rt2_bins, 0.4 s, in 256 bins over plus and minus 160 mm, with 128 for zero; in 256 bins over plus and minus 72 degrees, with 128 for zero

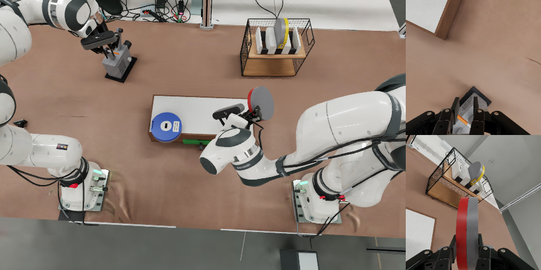R 230 -201 286, 78 -52 -35, -13 -68 73, 33. L 467 415 296, -1 0 -100, -44 90 0, 26. Camera -248 -16 1116, 40 1 -92, 5 -100 1

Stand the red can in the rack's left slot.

0 153 117 154 128 151 111 255 128 128 128 128 128 128 181
